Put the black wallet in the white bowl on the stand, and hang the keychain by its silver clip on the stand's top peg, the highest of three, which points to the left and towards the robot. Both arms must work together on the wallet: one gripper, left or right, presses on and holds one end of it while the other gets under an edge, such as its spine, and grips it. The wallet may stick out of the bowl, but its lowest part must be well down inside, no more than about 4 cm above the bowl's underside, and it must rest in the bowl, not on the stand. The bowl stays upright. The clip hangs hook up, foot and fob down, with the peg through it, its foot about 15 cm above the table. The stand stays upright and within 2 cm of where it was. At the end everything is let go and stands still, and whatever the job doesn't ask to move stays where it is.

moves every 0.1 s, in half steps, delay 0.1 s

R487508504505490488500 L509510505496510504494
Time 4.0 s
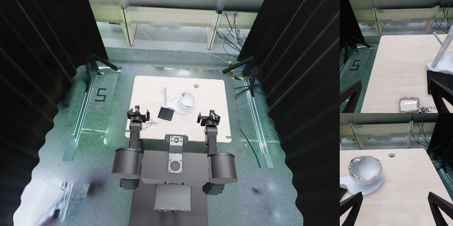C561 R574778404503535594600503495099e581789286 L458778410502536593600503496099e441789294

R478516509511480477500 L517520512492518506494
R475532508508476471493 L517526516491522509490
R483544506505478471493 L514524520491522509493
R479542506506476472492 L516524519489522510490
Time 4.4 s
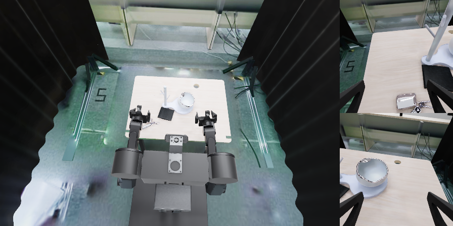C561 R567778406493524597598486510092e586788287 L462783411514542590598505482087e437788297

R476538505508476471500 L516526519489522510494
R481536507509476469493 L516526519491522509491
R480536510508476471495 L513526518492522511494
R481534512508478471493 L515528517489522510490
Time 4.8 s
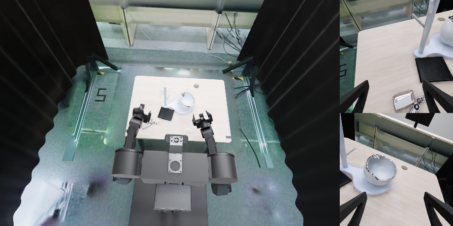C561 R560784407480518596590466526083e594786288 L467788414526549583593510465075e431785303

R480528514510478471500 L515526517489522510493
R478528513510476471493 L514524520491520509490
R482530513510476471495 L514526520489520510494
R482530513510476471493 L514528520489522510490
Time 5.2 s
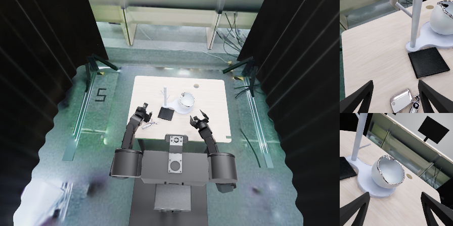C561 R553787409466514593576446536074e600783293 L471793416535557574586512451062e426782310

R482530513510476471500 L514526520491522509494
R482530513510476471494 L512528519489520510490
R484530512510478471500 L512528516489522510494
R484530512512478470493 L513526518489522510490
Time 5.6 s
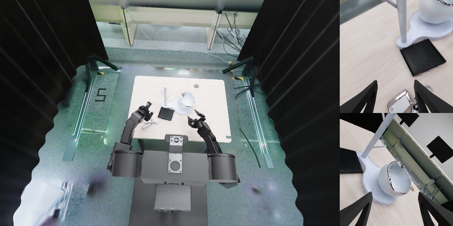C561 R547791411453514587557429542067e605780300 L476798419544564564576513436050e423779318

R481530512512476470495 L508528521489520510494
R482530513510476471493 L512528519490520507490
R486528516511478472500 L511528517488520508494
R487528515513478471493 L511528517489520510490
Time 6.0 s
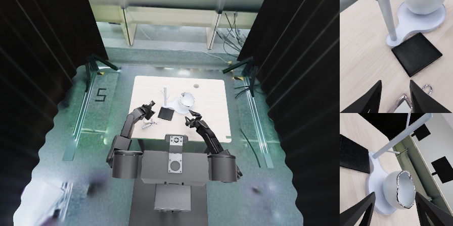C561 R540795413440515579534416542058e607777308 L480803421549570551564511424037e422775328

R487530513510478471500 L510526520489520510494
R488532512510478471493 L510526520489520510490
R487530515512478470500 L510528520489520510494
R488534517512478470494 L512528519488520508490
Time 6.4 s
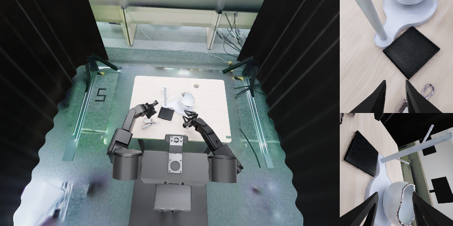C561 R533799414431521569509407537049e608774317 L483808423551577538550510414025e423770338

R487534518512478470500 L513528518488520508494
R482540522510478471500 L516528519488520508490
R474544524511476472500 L521528516489522510494
R472546525510480475500 L519526515490518507492
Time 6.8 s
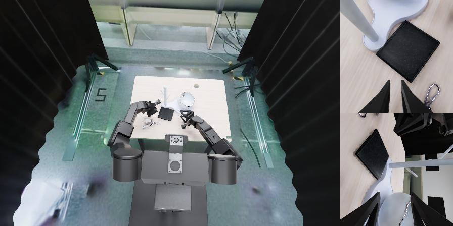C561 R529805417425530559483405526045e607771327 L486813426552582525535506406012e425764348

R466542521506484481500 L513522513492514506500
R467534514504486485500 L509520509492512506500
R483522511502492490500 L505512506495508503500
R487516511503494492500 L506508508497506504494
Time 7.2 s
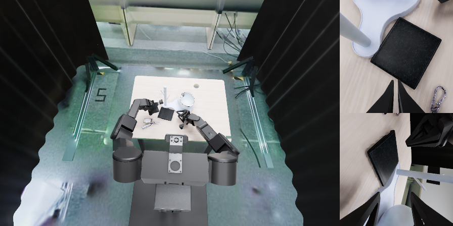C561 R524811420423536554470407520045e603769335 L489816428551584517526503404006e429759356

R487516511505492491500 L505508506496506504494
R480514510503492492500 L510506506495508503500
R482512509502492495500 L509502509496506502500
R484512508502492495500 L504504507497504504500
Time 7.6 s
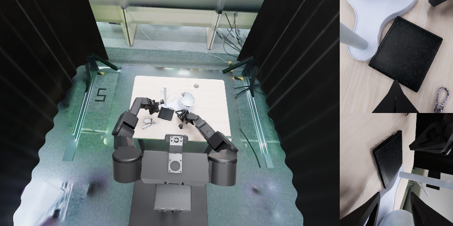C561 R522813422422538550464408515045e601768338 L490817429550586512522501403000e432756360

R487516509503494492500 L504506504497506504500
R484512508504494494500 L508506503496506502500
R486508507 L507502505
R491504504 L503500505
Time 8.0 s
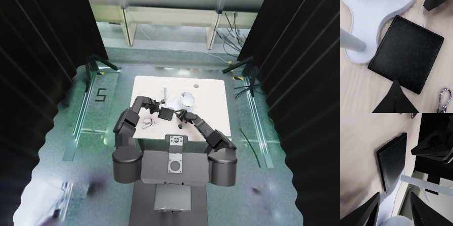C561 R520815423423540549460409512045e599767340 L490819429550586510519500402000e434754363

R495502503
R496502500
R496502500 L504496503
R496502500 L504496503
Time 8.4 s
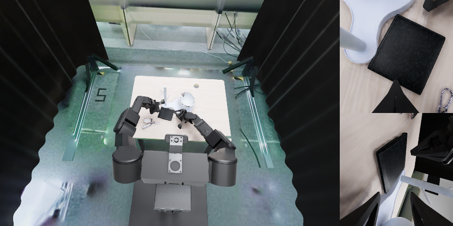C561 R520816423423540549460409512045e599767341 L490819429549587509519499402000e434753363

R496500500 L504496503
R495498503
R496498502
hold
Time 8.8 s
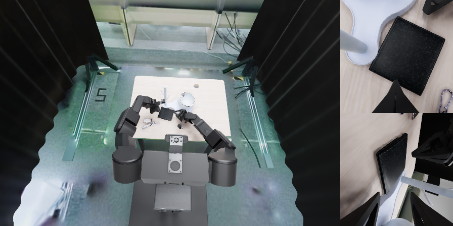C561 R520816423422540548460409512045e598767341 L491819429549587509519500402000e434753364

hold
hold
R484508499499498498500 L495508507
R469516500499496498500 L489518514
R464520500 L484522517
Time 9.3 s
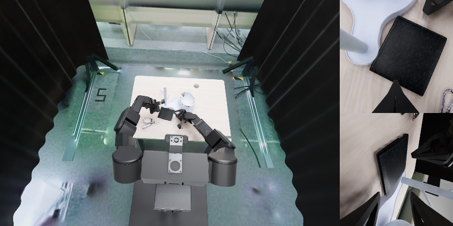C561 R517817423422541548459410511045e597767342 L490820431550586510518500402000e436751365

R476520501 L484524517
R498522501 L493520504
R508524503 L500514491
R505516502 L512506483
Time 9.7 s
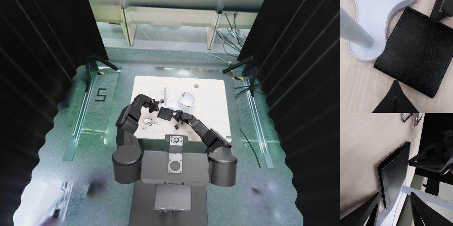C561 R514819423421540547460409510045e593768343 L488823433548587509518500402000e438748368

R504516500 L515504481
R505516497 L513506482
R505514497 L512506483
R505512497 L510508479
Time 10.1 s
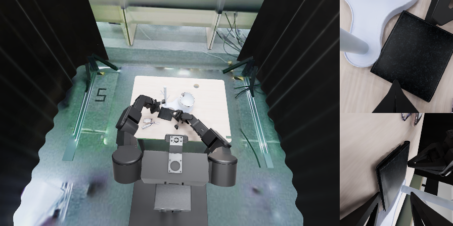C561 R513819423421539547460409510045e592768344 L491822431548587509518501402000e438751367

R505512497 L511508477
R504512498 L506508481
R505512497 L502508486
R504512498 L497510490
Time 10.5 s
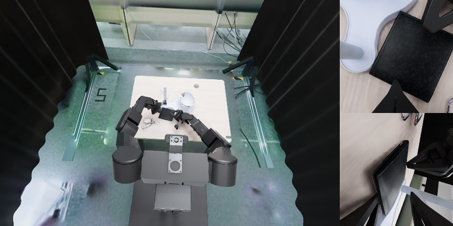C561 R513819424421540547460409510045e592768344 L493822430548587510518501402000e437753365

R505512497 L497510490
R505512497 L495510489
R505512497 L496510491
R505512497 L496508491
R505512497 L496508491
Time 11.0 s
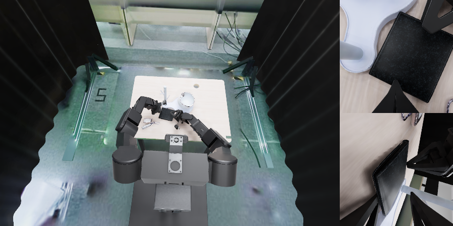C561 R513819424421540547460409510045e592768344 L493822430549586510519501402000e437753365

R505512497 L496508493
R505512497 L497508495
R505512497 L496506496
R505512497 L497506495
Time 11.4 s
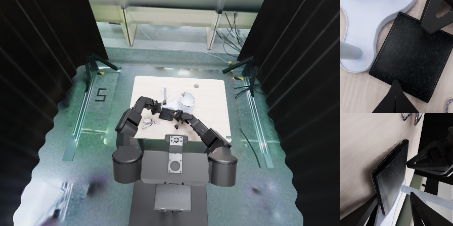C561 R513819424421540547460409510045e592768344 L493822429550586510519501402000e437754364

R504512498 L496506496
R505512497 L496506496
R505512497 L496506497
R505512497 L498506496
R505512497 L498506496
R505512497 L498506496
R505512497 L498504496
R505510497 L498504496
R505512497 L498506496
R505512497 L498504496
R505512497 L498504496
R505512497 L498504496
R505512497 L498504496
R500502500 L499504498
R496492500 L499502498
R487486502 L499500498
R479480502 L497500499
R470480503501496502492 L497498499
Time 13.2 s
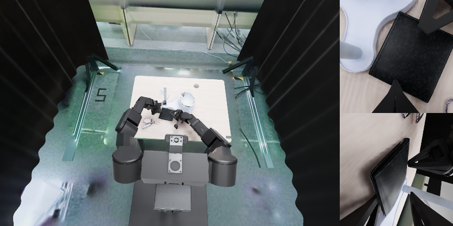C561 R513819424423543547458410513044e592768344 L493822429550586510519500402000e437754364

R462480503502496504492 L496498500
R467480505503498505495
R476484505502498504494 L499496503
R486488507503500501494 L501494502
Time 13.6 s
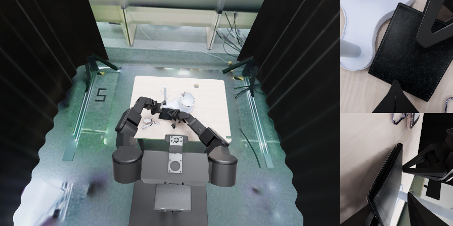C561 R508818424422542546459410512034e589768346 L493822429549586509519500402000e436754364

R487486509 L501494502
R483484506 L500494504
R487486504501498502470 L504494503
R493488504501498502470 L510496502
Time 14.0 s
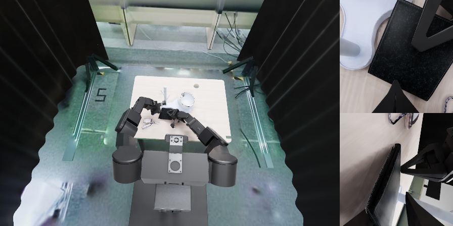C561 R506818425422542546458410512017e588768346 L492823429549587509519500402000e436754364

R493486504504498503484 L511496504
R494486505504500503490 L513496503
R495486503501500502490 L510496502
R495486503501498502490 L508494503
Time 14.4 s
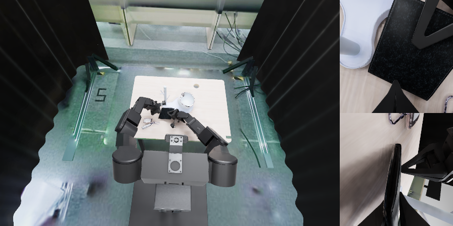C561 R506818425422542546458410512012e588767347 L492823429549587509519500402000e436754364

R495488503 L508494503
R497490504 L510496502
R497490504 L506496504
R497492504 L508496503
R499494503 L506496504
R499496503 L507496501
L505496502
L507496501
L505496502
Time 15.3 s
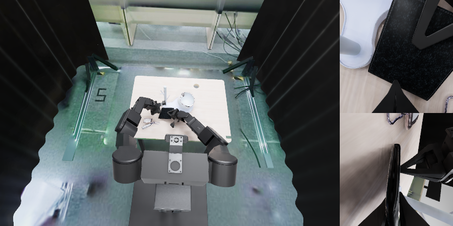C561 R506817425422542546458410512011e588767347 L492823429549587510520500402000e436754363

L505496502
L505496502
L505496502
L505498502
L504498500
L505496502
L504498500
L504498500
L504498500
L504498500
L504498500
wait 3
L487476500501500502514
L469452500501502502506
R514476493497502495490 L456452488503506505510
R533456486493504490490 L438462484504504513505
R543438483496500493490 L440474478504504513505
